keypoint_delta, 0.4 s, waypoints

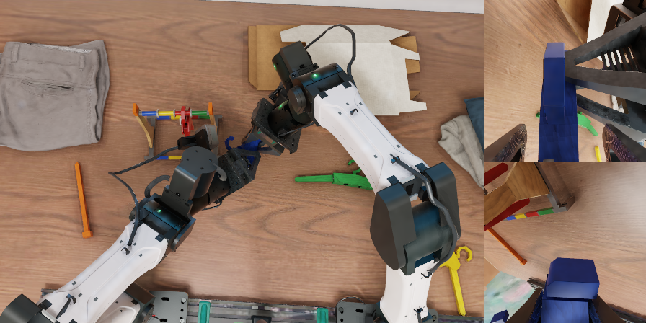R 17 787 280, -59 79 -17, 76 48 -43, 29. L 8 775 238, 61 55 56, 59 -80 14, 51. Camera 921, 0 96 30, 100 0 0

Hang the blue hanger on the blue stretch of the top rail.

R500500500513508493487492507 L500502500503498501497505498
